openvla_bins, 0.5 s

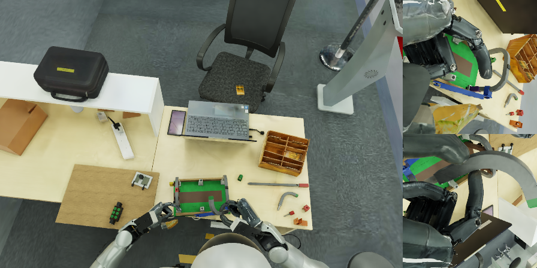R 70 282 957, -94 11 33, -7 -99 13, 10, tips 29 116 121, 18 133 132, 2 107 74, -19 110 78, -39 109 74. L -90 314 1035, 96 26 -4, -24 79 -56, 32, tips 55 -111 116, 59 -150 129, 28 -105 68, 7 -114 72, -12 -119 68. Camera 1320, 1 -46 -89

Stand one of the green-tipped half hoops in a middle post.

129 128 128 129 128 129 0 128 128 128 128 128 128 128 128 128 128 128 128 128 128 128 141 125 111 195 116 148 78 128 128 128 128 128 128 128 128 128 128 128 128 128 128 128
